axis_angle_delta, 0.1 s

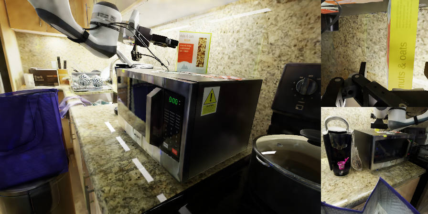R 870 -26 396, 67 -73 -17, 74 68 -1, 86. Camera 318 -450 328, 71 65 -28, 68 -73 5

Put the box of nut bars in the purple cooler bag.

position: 2.4 -1.1 -0.2; rotation: -0.07 -0.41 0.91 1.8; gripper: 8.6
